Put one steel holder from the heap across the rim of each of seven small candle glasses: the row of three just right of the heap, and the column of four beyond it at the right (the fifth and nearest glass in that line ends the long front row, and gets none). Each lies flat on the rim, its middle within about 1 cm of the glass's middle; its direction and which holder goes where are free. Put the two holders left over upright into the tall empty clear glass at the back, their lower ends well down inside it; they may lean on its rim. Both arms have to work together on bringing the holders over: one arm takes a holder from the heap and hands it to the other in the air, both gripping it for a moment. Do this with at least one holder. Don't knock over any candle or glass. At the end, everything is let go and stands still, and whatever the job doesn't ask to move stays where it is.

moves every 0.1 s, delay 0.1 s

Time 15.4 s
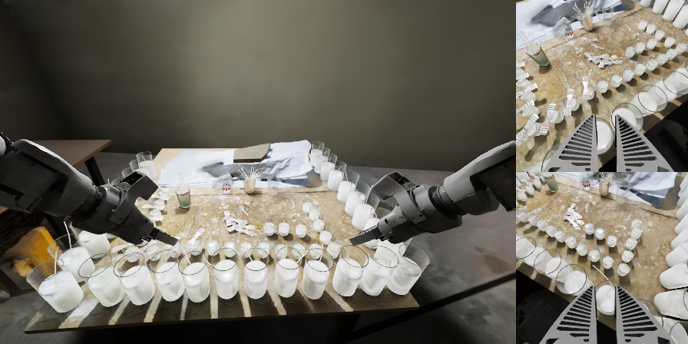C530 R572615352476587544587499550032e635557256 L444616350526586544587500450032e381537249 E500530

B523504500
B523504500
B523504500
B522504500
B522503500
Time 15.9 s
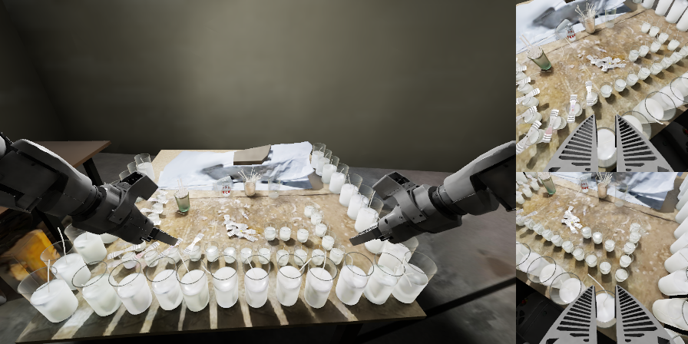C529 R566612355476587544587499550032e629554259 L439613353526586543587500450032e375534252 E500530

B522503500
B522503500
B522504500
B522504500
B522504500
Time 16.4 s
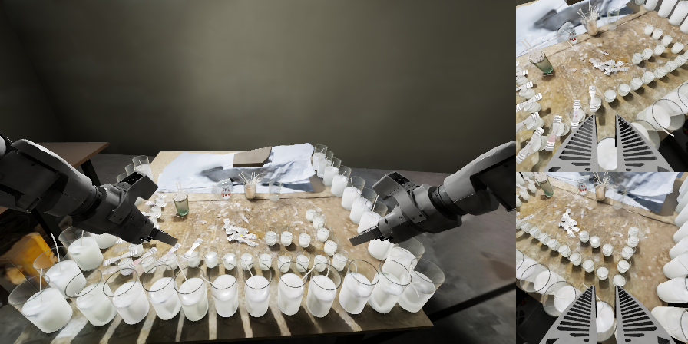C530 R569610355476587544586499551032e632552259 L441611352525586544587500451032e379532251 E500530

B522504500
B522503500
B523503500
B523503500
B523503500
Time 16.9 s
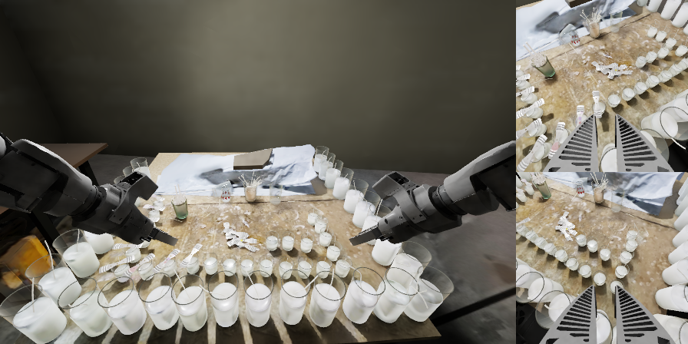C530 R567614355476587544586499550032e630556259 L439615353525586544587500450032e376536252 E500530

B523504500
B522504500
B522504500
B522504500
B522503500
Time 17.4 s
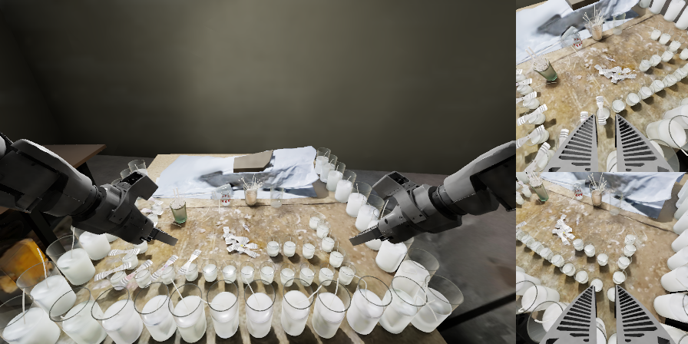C530 R570612355476587544586499551032e633554259 L442613352525586544587500451032e380534250 E500530

B522503500
B522503500
B522504500
B522504500
B522504500
